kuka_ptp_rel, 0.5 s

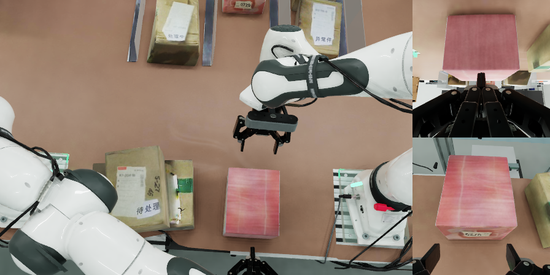R joints 34 -7 27 -149 41 120 -146, 69 -155 151, -58 6 -81, 4 100 4, 89. L joints -117 64 -14 -47 55 76 51, -202 -140 149, 80 -4 -59, 5 100 0, 1. Camera -231 -14 1160, 31 0 -95, 4 -100 1

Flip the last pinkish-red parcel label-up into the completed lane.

R: PTP_REL {A1 0.03, A2 6.73, A3 1.56, A4 -1.00, A5 1.02, A6 7.68, A7 -2.27}
R: GRIP(89.2)
L: PTP_REL {A1 0.37, A2 2.80, A3 0.26, A4 -0.66, A5 -0.02, A6 2.73, A7 -2.13}
L: GRIP(0.0)
